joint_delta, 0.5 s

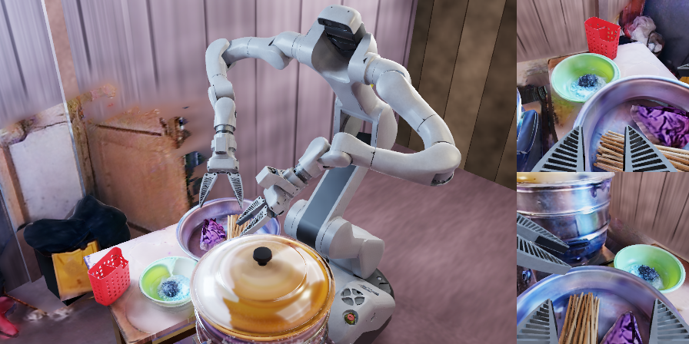R joints -71 -77 0 -143 74 -31 -14, 467 -95 178, 63 52 -58, 63 -78 -1, 119. L joints 10 65 54 -139 -98 43 43, 501 30 174, 58 -42 -70, -59 -81 0, 50. Base. Camera 1459 924 1274, -62 -54 -56, -66 75 0

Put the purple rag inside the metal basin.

R146642855467393461612501 L500500500500500500500502 B500500499
